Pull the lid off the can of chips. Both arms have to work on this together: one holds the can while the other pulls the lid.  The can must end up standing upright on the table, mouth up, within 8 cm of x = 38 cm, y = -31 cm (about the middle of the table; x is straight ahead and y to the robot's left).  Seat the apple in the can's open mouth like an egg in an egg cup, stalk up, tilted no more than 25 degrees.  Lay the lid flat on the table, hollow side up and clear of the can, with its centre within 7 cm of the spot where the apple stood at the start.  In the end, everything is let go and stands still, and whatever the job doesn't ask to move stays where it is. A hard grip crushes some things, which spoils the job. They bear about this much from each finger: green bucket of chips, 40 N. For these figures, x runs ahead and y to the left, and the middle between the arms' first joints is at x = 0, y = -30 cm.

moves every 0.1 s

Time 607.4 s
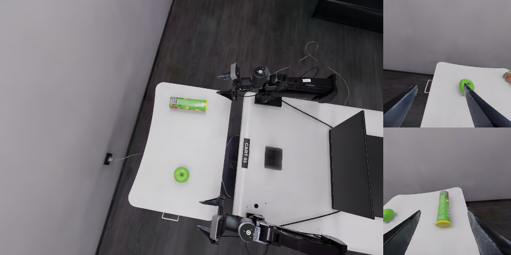C574 R529693357404525509514518597088 L505692214405524518516488598088

R498501500500500499500
R497502499500500498500
R489506498501499493500
R482509498501499488500
R471511496502498482500
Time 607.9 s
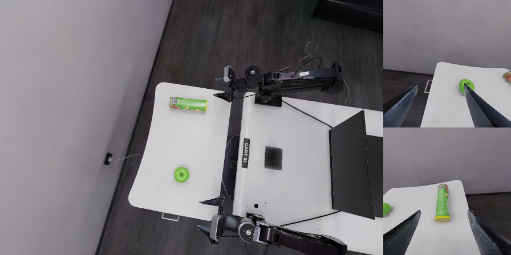C574 R525699356409541507515515598088 L505692214405524518516488598088

R464513495502498478500
R458518494503498474500
R457523493503497472500
R460526493503497471500
R464527494503497470500
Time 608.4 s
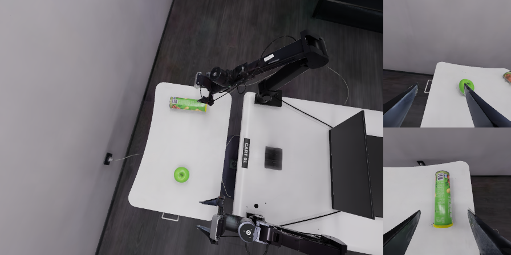C574 R507709353433574505515507599088 L505692214405524518516488598088

R472524495502498474500
R480520496502498478500
R489514497502499484500
R493510498502499488500
R497506499501499493500
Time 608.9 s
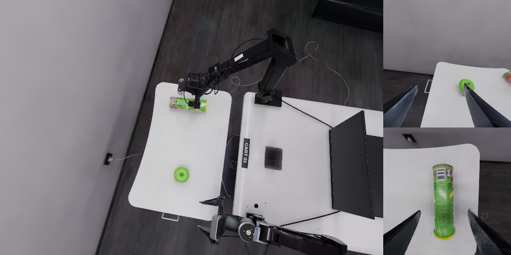C574 R496717351459591505513500599088 L505692214405524518516488598088

R499503500501500496500
hold
hold
hold
hold
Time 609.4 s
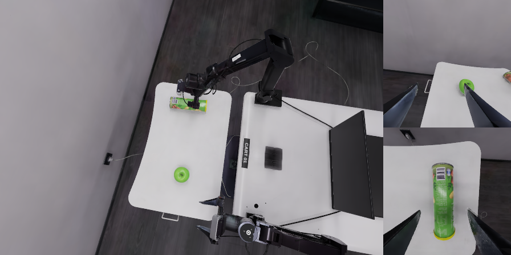C574 R496718351462592505513500599088 L505692214405524518516488598088

hold
hold
hold
R499504499
R497507499
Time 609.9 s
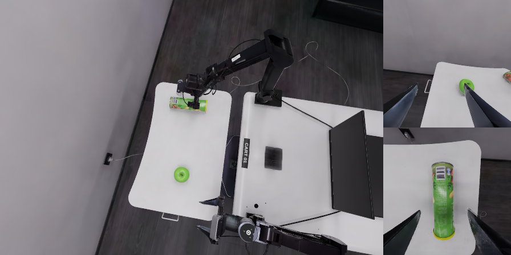C574 R496718351462592506513499599088 L505692214405524518516488598088

R492517499
R487526499
R485531499
R485531499
R485528500
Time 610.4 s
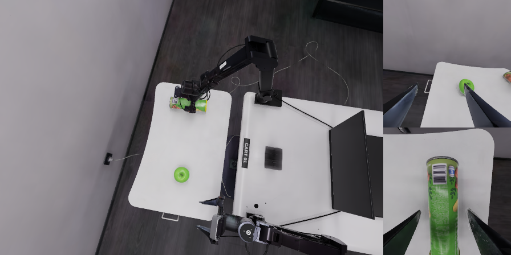C574 R492732350464593506513499599088 L505692214405524518516488598088

R486525500
R489518501
R492513501
R494506501
R496503501
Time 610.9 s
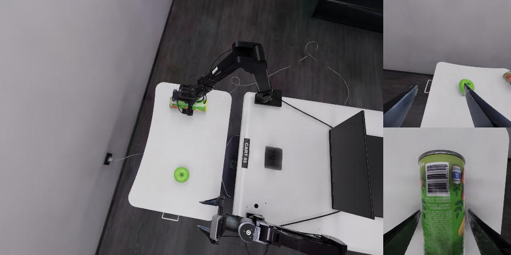C574 R488739350463593506513499599088 L505692214405524518516488598088

R498499501500500501484
R499498501500500500484
R499498501500500500473
R500498501500500500481
R501499501499500500489
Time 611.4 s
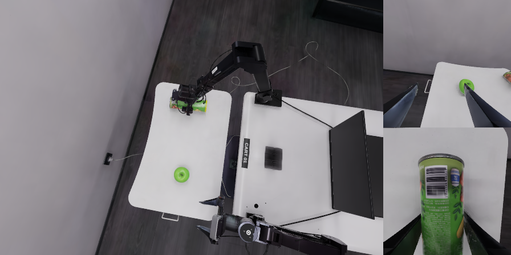C574 R488739350463593506513499599065 L505692214405524518516488598088

R501499501499500500490
R501499500499500500490
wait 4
R501497500 L500500502500501499500
R500496500 L500500503501501498500
R500487500 L500498511503503493500
R498478499 L500495518505506489500
